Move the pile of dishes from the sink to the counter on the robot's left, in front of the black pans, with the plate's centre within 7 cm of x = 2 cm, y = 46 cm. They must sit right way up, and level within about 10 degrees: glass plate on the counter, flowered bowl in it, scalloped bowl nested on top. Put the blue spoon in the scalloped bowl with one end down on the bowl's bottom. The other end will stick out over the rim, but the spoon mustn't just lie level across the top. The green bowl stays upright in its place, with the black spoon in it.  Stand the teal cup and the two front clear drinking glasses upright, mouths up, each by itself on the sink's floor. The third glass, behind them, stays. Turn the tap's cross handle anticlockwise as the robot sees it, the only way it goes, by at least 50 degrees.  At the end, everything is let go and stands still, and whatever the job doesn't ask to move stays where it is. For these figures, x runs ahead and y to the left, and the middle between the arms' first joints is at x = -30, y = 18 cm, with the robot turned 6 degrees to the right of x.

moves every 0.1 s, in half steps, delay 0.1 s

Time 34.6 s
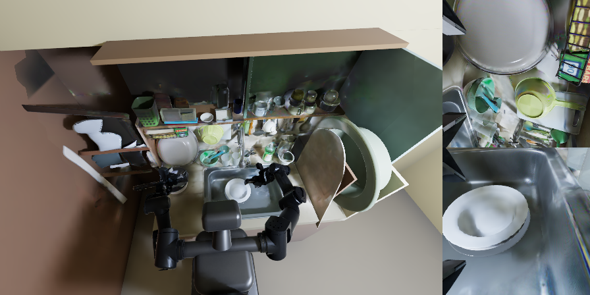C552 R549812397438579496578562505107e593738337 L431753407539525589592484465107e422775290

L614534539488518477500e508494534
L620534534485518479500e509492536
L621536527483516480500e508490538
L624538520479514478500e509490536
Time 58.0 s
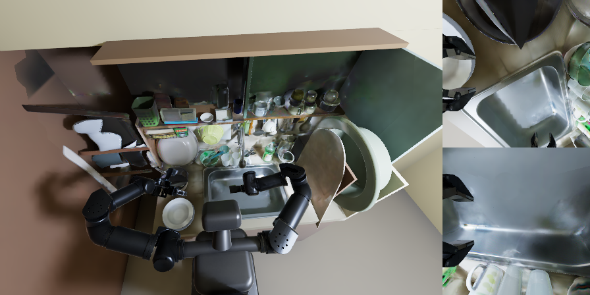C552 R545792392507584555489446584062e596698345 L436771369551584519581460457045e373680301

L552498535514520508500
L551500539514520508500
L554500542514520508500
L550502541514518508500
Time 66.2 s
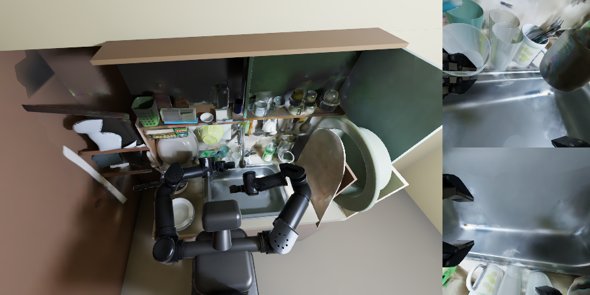C552 R545792393507584555489446584062e596698345 L509787428545577544502548413008e430707351

L504494495
hold
hold
hold
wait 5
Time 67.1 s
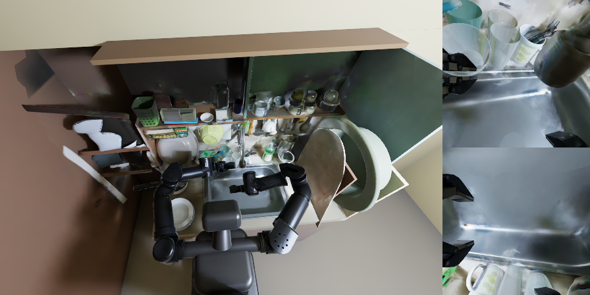C552 R545792393507584555489446584062e596698345 L510786427546577544503548412008e428707350

L489504476
L478508454498502499493
L473514441494506498493
L470516437494506498493
L472518438494504500493
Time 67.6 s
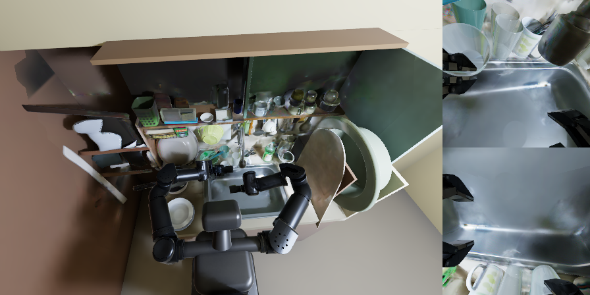C552 R545792393507584555489446584062e596698345 L506788418548577542502547412008e421706349

L473520436494504500493
L473522434492506499493
L473526436492504499493
L476526438492504499493
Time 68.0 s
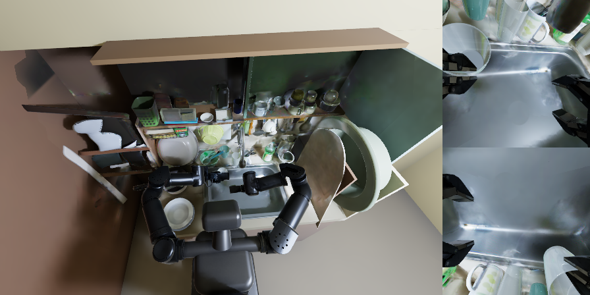C552 R545792393507584555489446584062e596698345 L500791405550579537499543410008e411706345

L475528435492506499493
L475528437492506499493
L473530436492506499493e473494486
L473530434492506499493e476492485
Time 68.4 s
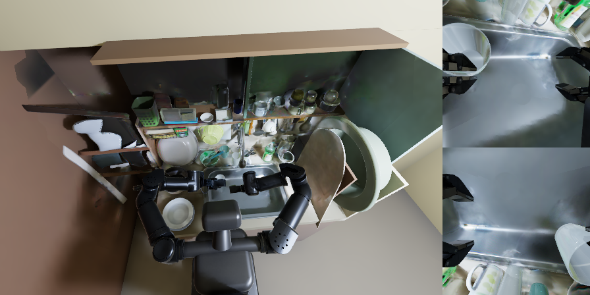C552 R545792393507584555489446584062e596698345 L495796392552580531497538408008e404706342

L472528438491504501493
L476526438491504501493
L481528433491506501493
L482530434489506500493
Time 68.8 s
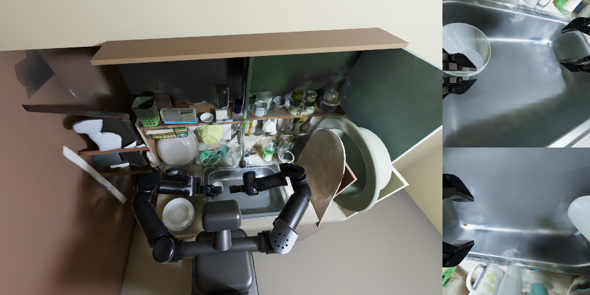C552 R545792393507584555489446584062e596698345 L490801380553581525493533406008e400706339

L499530435485506505493
L515532433482506507493
L522522448487506505493
L532522466486504507493
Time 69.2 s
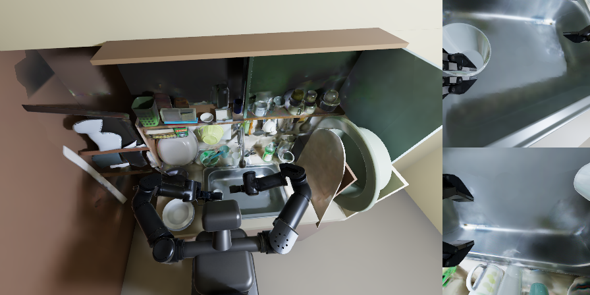C552 R545792393507584555489446584062e596698345 L490807368551585515489523403008e400707339

L543522475485504509493
L537514483491504505493
L519524491495502502493e532506516
L511534494497502503493e528512512
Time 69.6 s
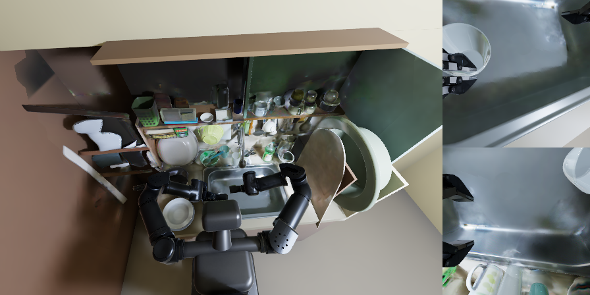C552 R545792393507584555489446584062e596698345 L497810363548588507487515402008e408709343

L508536492496502505493
L506524492
L502520494
L502520496
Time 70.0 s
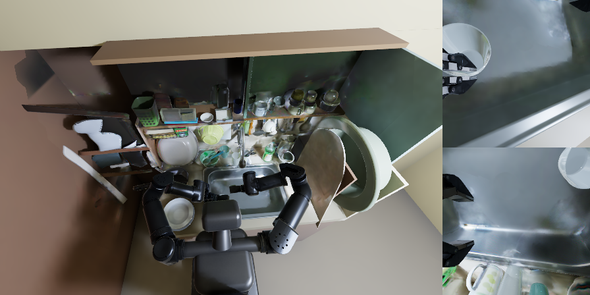C552 R545792393507584555489446584062e596698345 L498815363546588506486513402008e411711345

L500520496
L500518496
L500516496
L502516496
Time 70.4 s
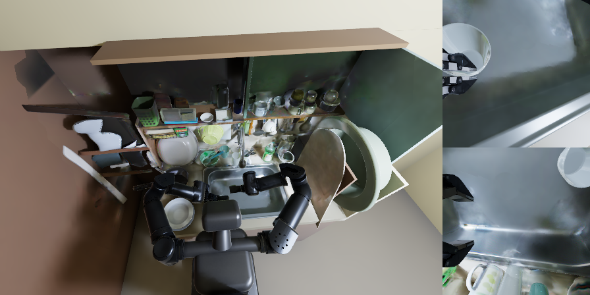C552 R545792393507584555489446584062e596698345 L498818363546589505486513402008e412713345

L502516496
L500512496
L500506496
L502504496
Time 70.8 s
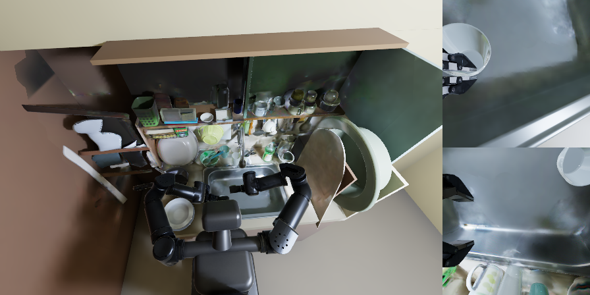C552 R545792393507584555489446584062e596698345 L498820363546589505486513402008e413714345

L502504496
L502504496
L501502498
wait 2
L501502498500500500527
L501502498500500500527
L498502499500500500521
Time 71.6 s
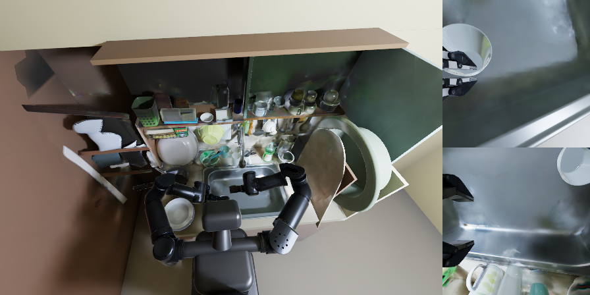C552 R545792393507584555489446584062e596698345 L499821362546589505486513402020e413715345

L498500499500500500506
hold
hold
hold
